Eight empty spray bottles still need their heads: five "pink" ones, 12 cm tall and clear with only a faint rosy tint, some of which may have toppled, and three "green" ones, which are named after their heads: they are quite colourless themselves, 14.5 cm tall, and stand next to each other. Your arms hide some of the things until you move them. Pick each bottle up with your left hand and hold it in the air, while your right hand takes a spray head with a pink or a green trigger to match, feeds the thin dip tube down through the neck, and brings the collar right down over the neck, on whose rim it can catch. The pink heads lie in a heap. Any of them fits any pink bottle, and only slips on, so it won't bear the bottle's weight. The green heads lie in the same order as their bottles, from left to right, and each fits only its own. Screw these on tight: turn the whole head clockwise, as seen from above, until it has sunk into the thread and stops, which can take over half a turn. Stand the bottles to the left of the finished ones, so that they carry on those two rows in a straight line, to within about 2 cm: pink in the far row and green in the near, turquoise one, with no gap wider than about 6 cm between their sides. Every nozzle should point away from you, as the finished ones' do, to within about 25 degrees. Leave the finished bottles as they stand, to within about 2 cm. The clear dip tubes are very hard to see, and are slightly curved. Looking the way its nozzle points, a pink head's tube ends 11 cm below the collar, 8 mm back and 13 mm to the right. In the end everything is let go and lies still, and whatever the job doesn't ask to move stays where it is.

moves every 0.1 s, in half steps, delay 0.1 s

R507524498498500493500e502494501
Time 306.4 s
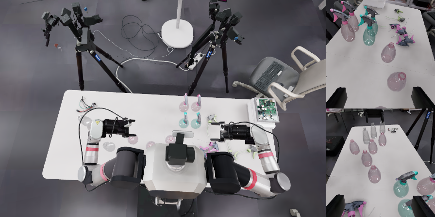C571 R572763303412546511514503599088e628721233 L451777311583555506513489401088e403743243

R525584487496502473500e508480502
R553650466495498450500e513462504
R581684431495490437500e516452509
R599674408497480436500e513450511
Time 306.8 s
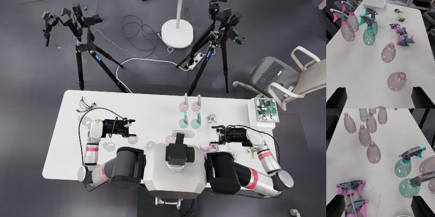C571 R582789297430571509513500599088e630716234 L451777311583555506513489401088e403743243

R597634401496476446500e512458510
R567578429496482465500e506472506
R527530467498492487500e503488503
R506506494
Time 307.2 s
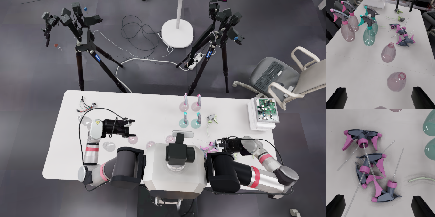C571 R596808283451587501500499600088e632710235 L451777311583555506513489401088e403743243

hold
hold
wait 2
R505510504499504497500e499506502
R517540518499514491500e494532504
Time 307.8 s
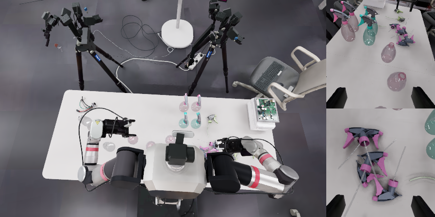C571 R596808283451587501501500600088e631712236 L451777311583555506513489401088e403743243

R524572537498524487500e488560513
R519586546496528486500e484574524
R509580545497522489500e482570530
R500554532498512493500e486548523
